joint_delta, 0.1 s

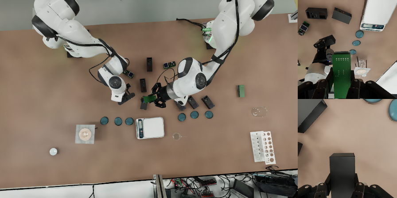R joints 61 11 -19 -140 8 151 7, 366 -206 78, 0 -2 -100, 49 -87 2, 44. L joints -60 7 14 -109 -37 140 -120, 459 -12 383, 9 -60 -79, 99 15 1, 34. Camera 584 -39 1525, -11 1 -99, 7 100 0

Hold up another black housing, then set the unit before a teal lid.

R516450449475348478555460 L500500500500500500500466
